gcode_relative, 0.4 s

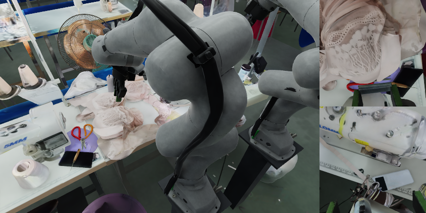R 350 -297 416, 37 19 -91, 43 -90 -1, 87. L 435 349 242, 5 26 -96, -99 17 0, 38. Camera -270 553 877, 61 -37 -70, -53 -85 0

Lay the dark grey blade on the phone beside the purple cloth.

T1 G91 G1 X0.0 Y0.0 Z0.0 A0.0 B0.0 C0.0 S87.5
T2 G91 G1 X-32.0 Y101.8 Z-40.0 A6.3 B-1.2 C-12.7 S0.0
